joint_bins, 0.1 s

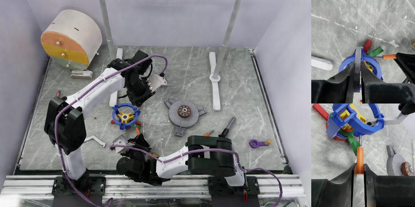R joints 86 118 55 28 70 -9, 187 78 64, 95 22 -20, 30 -69 66, 11. L joints -35 103 92 -61 12 33, 303 75 147, 12 -35 -93, -94 -34 1, 9. Camera -175 42 954, 51 -4 -86, -1 -100 4

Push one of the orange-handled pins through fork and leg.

128 128 128 128 128 128 0 128 128 128 128 128 128 0
